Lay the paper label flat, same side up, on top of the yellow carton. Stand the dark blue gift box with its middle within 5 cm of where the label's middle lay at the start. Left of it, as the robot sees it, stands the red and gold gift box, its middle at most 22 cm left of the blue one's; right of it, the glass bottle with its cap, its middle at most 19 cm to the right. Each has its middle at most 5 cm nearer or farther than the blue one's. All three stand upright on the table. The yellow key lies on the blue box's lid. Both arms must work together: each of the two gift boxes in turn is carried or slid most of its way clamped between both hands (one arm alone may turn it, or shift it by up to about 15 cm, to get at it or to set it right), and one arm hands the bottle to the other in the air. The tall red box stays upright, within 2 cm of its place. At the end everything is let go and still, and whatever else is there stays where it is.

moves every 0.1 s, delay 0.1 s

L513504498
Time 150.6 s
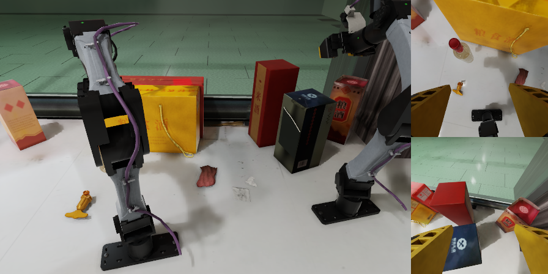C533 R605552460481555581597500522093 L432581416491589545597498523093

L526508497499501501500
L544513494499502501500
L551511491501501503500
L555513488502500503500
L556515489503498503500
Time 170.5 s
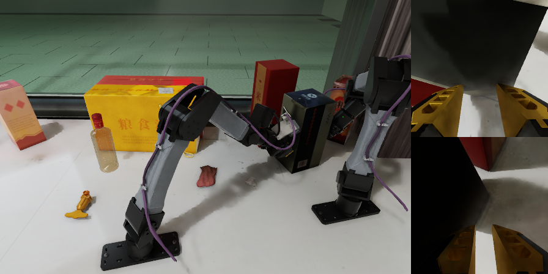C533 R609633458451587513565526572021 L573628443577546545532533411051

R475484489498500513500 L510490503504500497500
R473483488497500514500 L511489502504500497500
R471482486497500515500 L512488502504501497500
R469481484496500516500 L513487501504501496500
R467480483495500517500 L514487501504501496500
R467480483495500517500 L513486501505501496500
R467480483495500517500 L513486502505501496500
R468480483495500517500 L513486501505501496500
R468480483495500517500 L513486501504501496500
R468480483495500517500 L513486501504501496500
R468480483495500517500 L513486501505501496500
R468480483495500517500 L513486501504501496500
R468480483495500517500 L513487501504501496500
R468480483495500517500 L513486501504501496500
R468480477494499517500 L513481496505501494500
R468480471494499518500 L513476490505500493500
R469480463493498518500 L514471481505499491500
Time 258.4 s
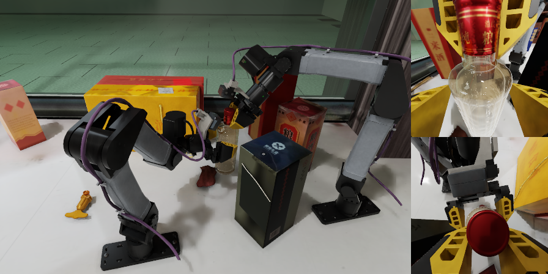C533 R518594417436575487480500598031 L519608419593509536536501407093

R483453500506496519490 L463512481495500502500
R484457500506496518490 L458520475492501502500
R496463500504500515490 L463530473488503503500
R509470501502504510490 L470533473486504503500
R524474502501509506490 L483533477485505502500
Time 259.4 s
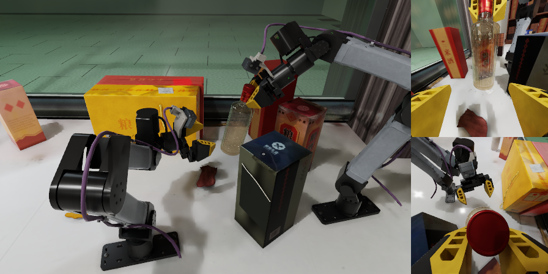C533 R531575415423564498494496600031 L502601413593505537536508407093

R553506496499522497490 L498532492487500501500
R550508491499521498490 L498532492487500501500
R546516487498520498490 L498531493487500501500
R541523486497519498490 L498530493487500501500
R533536489497517498490 L498530493487500501500
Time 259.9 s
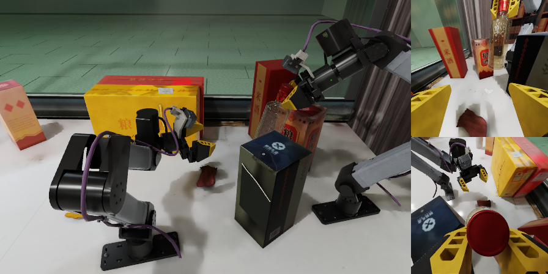C533 R552572408423563512513498599031 L502601412593505537536507407093

R526545494497516497490 L498530493487500501500
R514550505499514497490 L498530493487500501500
R504549512500513498490 L498530493487500501500
R494542519503512500490 L498526494488500501500
R488534523506510502490 L498518496492500501500
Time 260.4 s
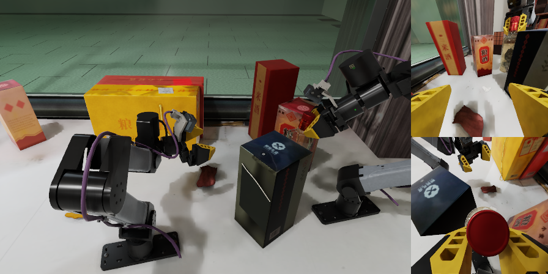C533 R567590397427567513522506597031 L502606411593508536536502407093

R483521524508508504490 L499510498496500500500
R481512524509508506490 L499506499
R484509522508507504490 L499505499
R488511520506507500490 L499503500
R493516518504507496490 L500502499
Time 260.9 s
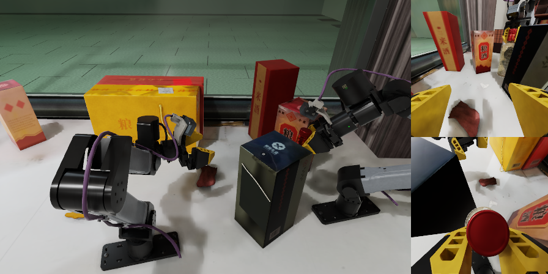C533 R568600398429569514525506597031 L502608411593510536537498407093

R497520517503507493490 L500502499
R500525516502507491490 L500502499
R503528514502507489490 L500502499
R502524514502506490490 L500502499
R500519515503506492490 L500502499
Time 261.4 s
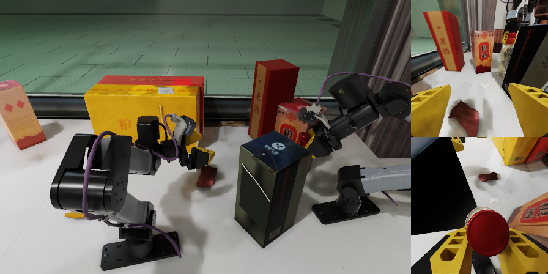C533 R569604397432572513525507597031 L502608411593510536537498407093

R498515516504506494490 L500502499
R496513516504506495490
R496513516505505495490
R496513516505506495490
R496513516505506495490
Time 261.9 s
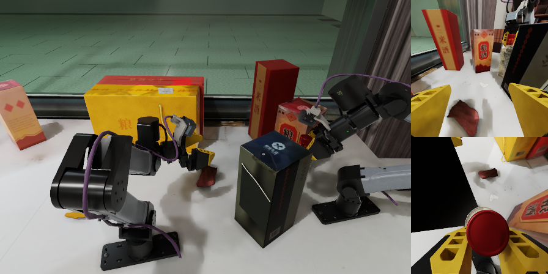C533 R569605397434574512526507596031 L502609410593510536536497407093

R496513517504506495490
R495513516504506495490
R495513516504505495490
R495513515504505495490
R495513516504505495490
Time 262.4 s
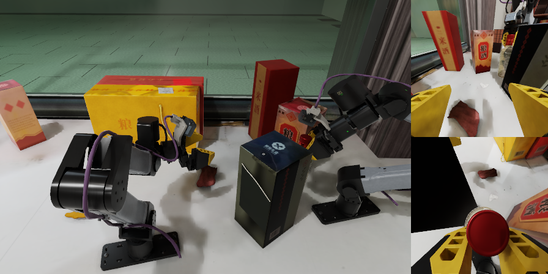C533 R570606397434574513527507596031 L502609410593509536536498407093

R494512518505506496490
R493512520506506496490
R491513523507507495490
R490514526508508495490
R489516527508508495490
R490517526508508496490
R490516524508507497490
R491515523508507498490
R495518521507506495490
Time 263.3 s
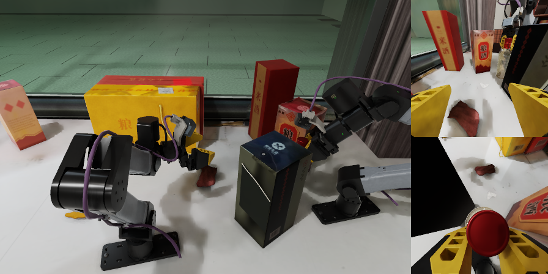C533 R569609399437577515529505596031 L502609410593509536536498407093

R499520518506506493490
R505526516504506490490
R509531514503506487490
R511534513502506485490
R514536511502506483490
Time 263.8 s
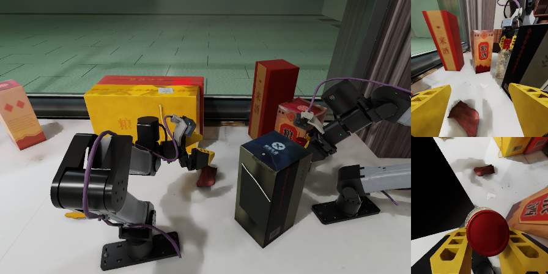C533 R568609400437576516529505595031 L502609410593509536536498407093

R514536511502506483490
R514536511502506483490
R514536511501506483490
R514536512501506484490
R514536512501506484490
R514536511501506483490
R514536511502505483490
R514536510502505483490
R514536510501505483490
R514536510501505483490
R514536510501505483490
R514536510501505483490
R514536511502505483490
R514536511502505483490
R514536510501505483490
R514536510501505483490
R514536510501505483490
R514536510502505483490
R514536510502505483490
R514536511501505483490
R514536511501505483490
R514536510501505483490
R514536510501505483490
R514536510501505483490
R514536510501505483490
R516538508500505482490
R517539506499504481490
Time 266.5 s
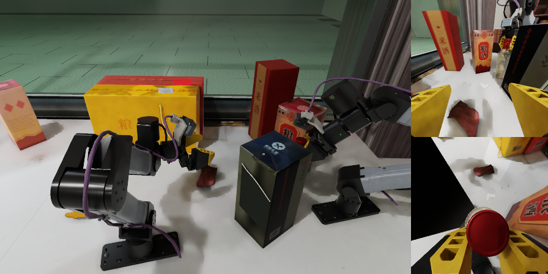C533 R568609400437576516530505595031 L502609410593509536536498407093

R517539505498504482539
R518539505498504482538
R518538505499504481532
R517534505499504482500
R517533505499504483500
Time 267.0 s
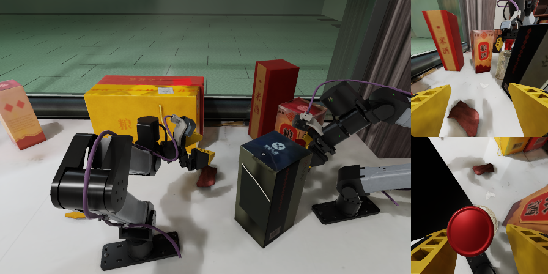C533 R568611400438577516530505595068 L502609410593509536536498407093

R517533505499504483500
R517533505499504483500
R525522502499504483500 L505499503498502502500
R532510500498504483500 L511498506497503503500
R537506497494505477500 L519495509496504504500
R537505494489506471500 L524489513498505505500
R535507490486509465500 L528488516498505507500
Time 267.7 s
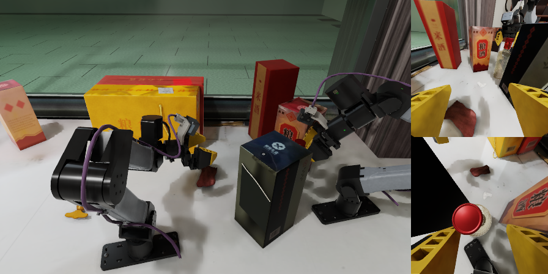C533 R571605401439577519534504594068 L505610411594513532533492406093

R535506490486514462500 L530489519496504509500
R531488498495515472500 L533490519495504511500
R528472511504516481500 L535491519494504512500
R527473526511512485500 L534493518494503513500
R525483534513506484500 L534496517493503513500
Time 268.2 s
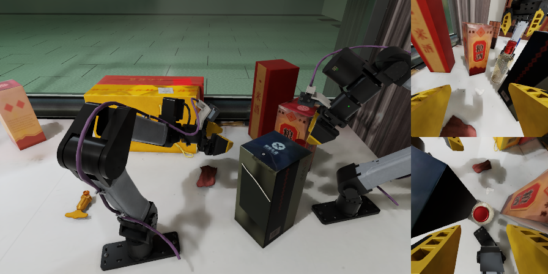C533 R571589398447584515539509592068 L518605418595524521525488404093

R529502538512502479495 L533497515493502513500
R531512536511497477495 L533496514493503513500
R534519528508493477494 L532496513494503513500
R535521520505491479500 L531495512494503513500
R534523514502491481500 L530496510495502513496
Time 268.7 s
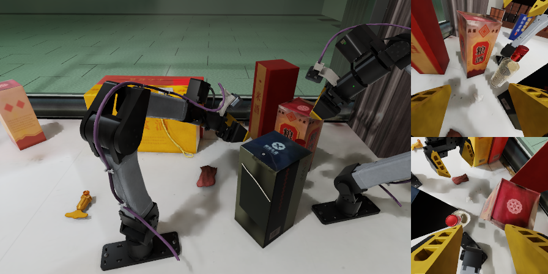C533 R578580415453580538550488586062 L532603424591539513522481404093

R534525510500491483500 L529497509495502513500
R532527505498491486500 L528497508495502512500
R530529502497491488500 L528497508495502512500
R527532499496490491500 L527497507495502511500
R524535498495490493500 L527497507496502511500
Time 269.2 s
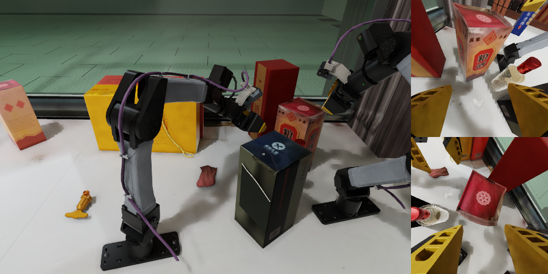C533 R591579425463576553550469580061 L544601430586551507522476405090

R520540500494489498511 L526498505496502510500
R516544501494487503511 L525499504496501510500
R508552505493483512517 L522501502496501509500
R500557509492479521511 L521501501497500509500
R488556507491477526512 L519503500497500508500
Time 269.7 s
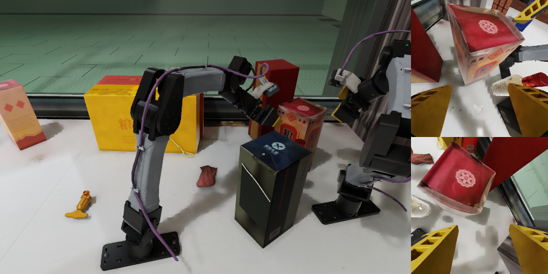C533 R602585431464572559548459578076 L554599433581559503522474406090

R481548504492478527507 L519503499497500507500
R476535497494482523500 L517505498497500505500
R477527492494486521500 L515506498498500504500
R481520487492491516500 L511504497499500503500
R485518485489495513500 L508500498
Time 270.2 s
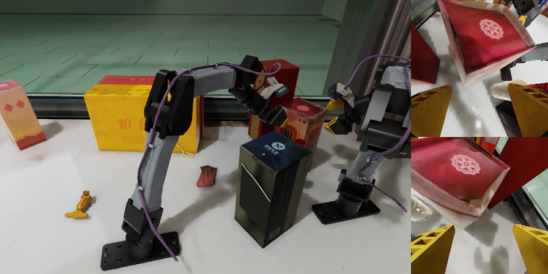C533 R600599438436560548535467588088 L560602434577564501524473407090

R487517484487497510500 L507498498
R488518483485498510500 L506496499
R489519482484498510500 L506496499
R489519481483498509500 L506496499
R489520481482499509500 L506497499
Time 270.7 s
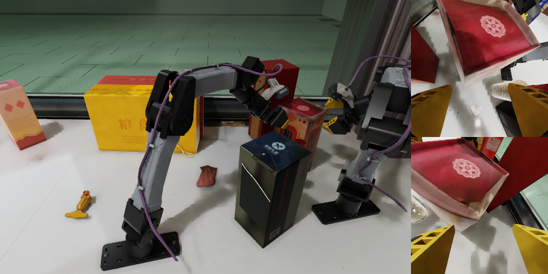C533 R599598439433557549533463587088 L560602434576565501524472407090

R489520481482499510500 L506497499
R489520481482499510500 L506498498
R489520481482499510500 L505499498
R489520481482499510500 L504499498
R489520481482499510500 L504499499
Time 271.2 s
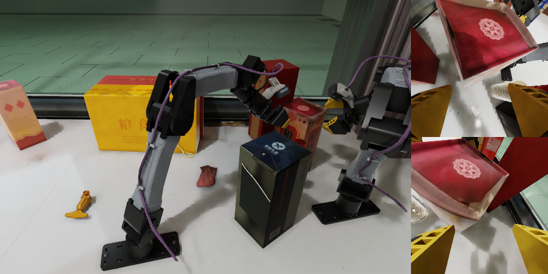C533 R599599439433556548532464587088 L561602434576565501524473407090

R490516482483499509500 L504499499
R490514482484499508500 L504499499
R490513482485499508500 L504499499
R490513482485500508500 L504499499
R490513482485500508500 L504499499
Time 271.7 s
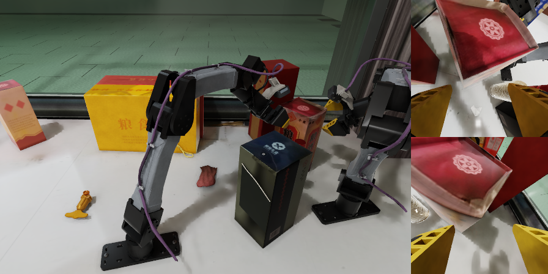C533 R599600439432557547533466588088 L561602434576565501524473407090

R490513482485500508500 L504499499
R490513482485499508500 L502500499
R490513482485499508500
R490510483486500507500
R491508483487500506500
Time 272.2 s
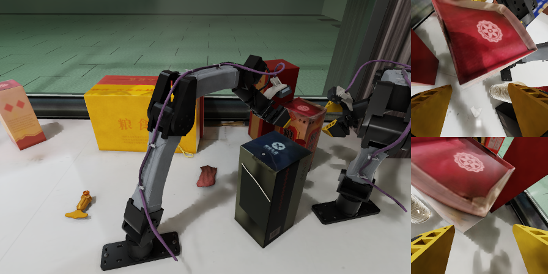C533 R599601438432557546533468589088 L562601434576565501524473407090

R491508484487500506500
R491508484487500506500
R491508484487500506500
R486506479486500507500 L505501500499499499500
R480504475485499509500 L509501500498498499500
R475503473485499509500 L514501499
R473502473485500509500 L517499499
R473503475487501508500 L517497499502500499500
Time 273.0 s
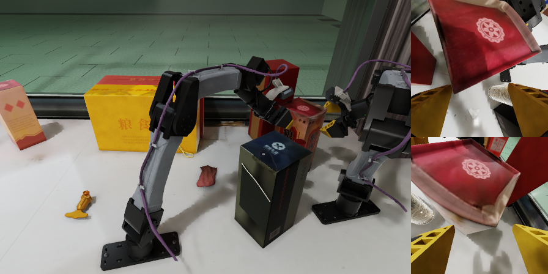C533 R595601436430556544531469590088 L564603433575566500525471408089

R475504478488502507500 L516495499503500499500
R483506483488503506500 L511495500503500499500
R491507489488503506500 L507496500
R496509492488503505500 L505497500
R497510492489502505500 L504497499
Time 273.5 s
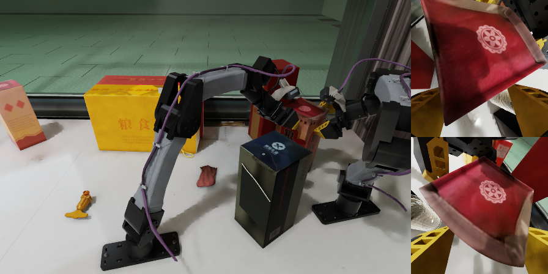C533 R589599432429555544532470590088 L568602433575566501526473407089

R496510492489502504500 L504497499
R496509491489501504500 L504497499
R496509491490501504500 L504497499
R497509491490501504500 L504497498
R496509491490501504500 L504496498
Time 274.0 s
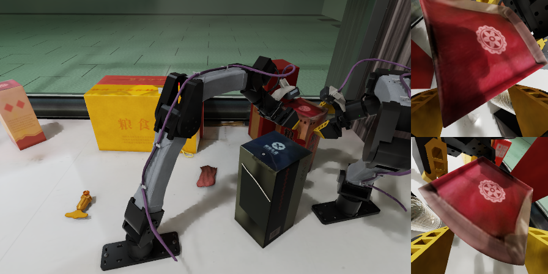C533 R589599432429555544533471590088 L568603433575566502526473407089

R496509491490501504500 L504496498
R496509491490501504500 L504497498
R496509491490501504500 L504497498
R496509491490501504500 L504497498
R497508491491500503500 L504496498
R497506492492500503500 L504496498
R497506492492500503500 L504496499
